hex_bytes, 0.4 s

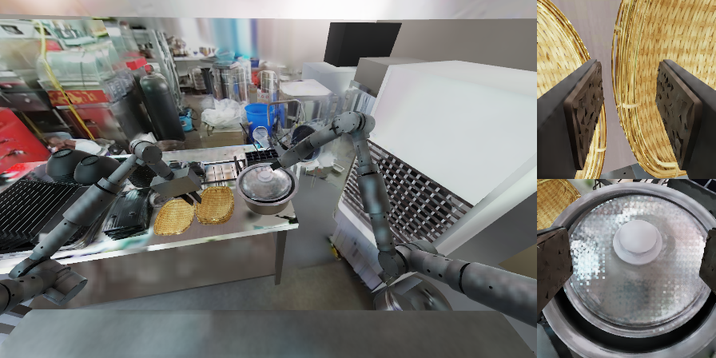R 46 408 565, -53 73 43, 63 0 78, 66. L -305 573 513, 27 95 14, 96 -28 7, 29. Base. Camera 655, 0 66 75, 100 -1 0

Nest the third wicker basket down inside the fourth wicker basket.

8008008008008008002AE7D280F8B180E7E380EA68800800800
